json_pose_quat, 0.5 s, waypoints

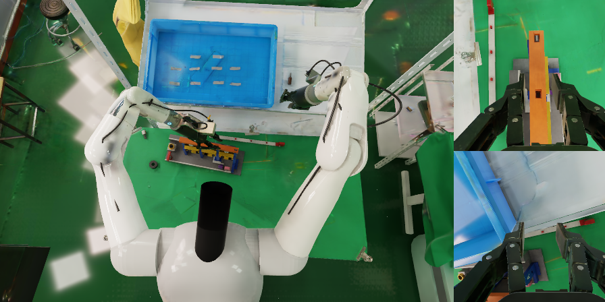R 561 -295 350, 35 17 -92, -41 -86 -31, 36. L 421 -15 240, -12 -64 -76, -98 20 -1, 31. Camera 40 -42 1347, 30 -1 -95, -1 -100 1
{"right": {"position": [0.561, -0.295, 0.350], "rotation": [0.126, -0.952, 0.234, -0.153], "gripper": 0.036}, "left": {"position": [0.421, -0.015, 0.240], "rotation": [0.262, 0.593, -0.728, 0.223], "gripper": 0.031}}

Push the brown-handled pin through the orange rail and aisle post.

{"right": {"position": [0.671, -0.328, 0.351], "rotation": [-0.028, -0.960, 0.070, -0.270], "gripper": 0.037}}
